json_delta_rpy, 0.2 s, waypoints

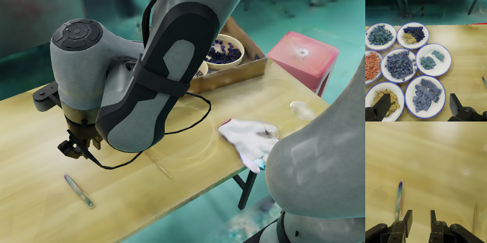R 418 -43 112, 21 8 -97, 31 -95 -2, 31. L 348 361 404, 48 -1 -87, -1 -100 1, 88. Camera -43 -1 702, 54 -35 -76, -54 -84 1

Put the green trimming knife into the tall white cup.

{"right": {"position": {"x": -13.4, "y": 18.2, "z": -6.2}, "rotation": {"roll": -0.1, "pitch": -4.9, "yaw": -2.4}, "grip": 0.36}}
